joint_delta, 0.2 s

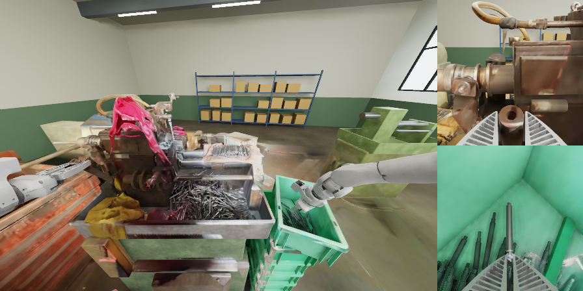R joints 62 -66 -153 -97 92 -28 -5, 535 -412 -303, 34 3 -94, 41 -90 12, 4. L joints 102 31 -69 -125 -60 26 -23, 459 576 76, 99 0 -15, 0 -100 -1, 29. Base. Camera 57 24 359, 89 1 -45, 1 -100 0

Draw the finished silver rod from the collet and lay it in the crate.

R500499501500502500499496 L500500500500500500500471 B500500500
